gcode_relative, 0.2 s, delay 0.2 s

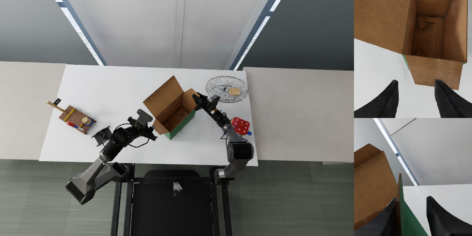R 444 -126 238, 72 69 -2, 61 -65 -45, 29. L 228 126 303, 46 -31 -83, -58 -81 -2, 42. Camera 0 0 1108, 32 -2 -95, 3 -100 3

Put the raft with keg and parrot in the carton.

T1 G91 G1 X-9.5 Y-11.3 Z1.9 A-0.5 B0.1 C-0.4 S30.4
T2 G91 G1 X16.1 Y15.9 Z3.0 A0.0 B-1.1 C5.4 S41.9
